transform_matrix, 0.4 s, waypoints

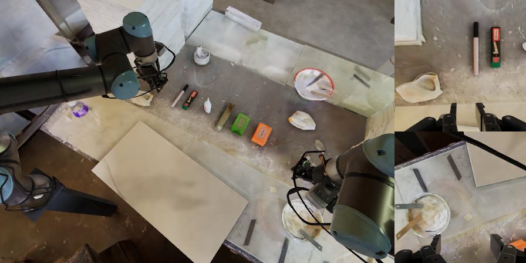R 475 -377 272, 0 0 -100, 35 94 0, 72. L 600 263 176, 0 1 -100, -1 -100 -1, 30. Camera 226 -151 907, 36 20 -91, 49 -87 0
right matrix: -0.938 0.348 0.003 0.475 0.348 0.938 0.004 -0.377 -0.002 0.004 -1.000 0.272; gripper: 0.072
left matrix: 1.000 -0.007 -0.004 0.600 -0.007 -1.000 0.006 0.263 -0.004 -0.006 -1.000 0.176; gripper: 0.030

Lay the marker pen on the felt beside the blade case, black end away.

done
